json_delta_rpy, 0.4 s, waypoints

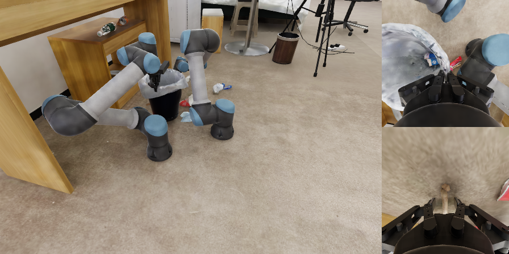R 589 -58 26, -14 48 -87, -96 -28 -1, 50. L 184 141 315, 10 -9 -99, -76 64 -13, 7. Camera -853 399 885, 71 -32 -63, -41 -91 0

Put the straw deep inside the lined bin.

{"right": {"position": {"x": -0.6, "y": 2.1, "z": -8.0}, "rotation": {"roll": 0.0, "pitch": 0.0, "yaw": 0.2}, "grip": 0.58}, "left": {"position": {"x": 0.0, "y": 0.0, "z": -0.1}, "rotation": {"roll": 0.1, "pitch": 0.0, "yaw": 0.0}, "grip": 0.00}}
